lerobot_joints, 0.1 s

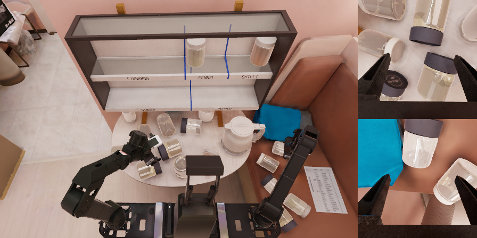R joints -35 145 -65 -19 7 71, 381 -589 163, 39 -20 -90, -88 20 -43, 100. L joints -29 81 -40 7 -5 28, 259 163 431, 49 -35 -79, -80 -55 -25, 100. Camera -173 23 1320, 57 1 -82, -1 -100 -3
{"right_j1.pos": -35.1, "right_j2.pos": 145.3, "right_j3.pos": -65.3, "right_j4.pos": -19.3, "right_j5.pos": 7.1, "right_j6.pos": 70.8, "right_grip.pos": 100, "left_j1.pos": -28.8, "left_j2.pos": 81.5, "left_j3.pos": -40.1, "left_j4.pos": 7.4, "left_j5.pos": -4.7, "left_j6.pos": 28.5, "left_grip.pos": 100}

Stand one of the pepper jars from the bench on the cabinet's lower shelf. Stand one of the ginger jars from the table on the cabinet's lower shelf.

{"right_j1.pos": -35.9, "right_j2.pos": 149.2, "right_j3.pos": -72.0, "right_j4.pos": -15.5, "right_j5.pos": 7.9, "right_j6.pos": 73.1, "right_grip.pos": 100, "left_j1.pos": -30.7, "left_j2.pos": 87.9, "left_j3.pos": -47.1, "left_j4.pos": 12.4, "left_j5.pos": -4.7, "left_j6.pos": 30.7, "left_grip.pos": 100}
